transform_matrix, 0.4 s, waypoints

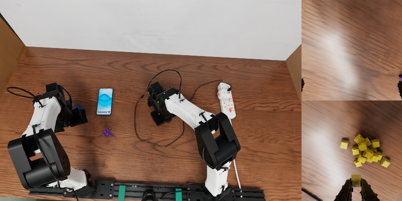R 309 -39 52, 2 2 -100, 52 -86 -1, 7. L 251 355 86, -1 -1 -100, 39 -92 0, 94. Camera -13 16 884, 46 0 -89, 5 -100 2
right matrix: 0.856 0.516 0.022 0.309 0.516 -0.856 0.020 -0.039 0.029 -0.006 -1.000 0.052; gripper: 0.007
left matrix: 0.922 0.387 -0.011 0.251 0.387 -0.922 -0.009 0.355 -0.014 0.003 -1.000 0.086; gripper: 0.094

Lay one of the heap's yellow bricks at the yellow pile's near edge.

right matrix: 0.866 0.501 0.013 0.302 0.500 -0.866 0.019 -0.028 0.021 -0.010 -1.000 0.039; gripper: 0.001
left matrix: 0.923 0.385 -0.013 0.251 0.385 -0.923 -0.010 0.355 -0.016 0.005 -1.000 0.086; gripper: 0.095
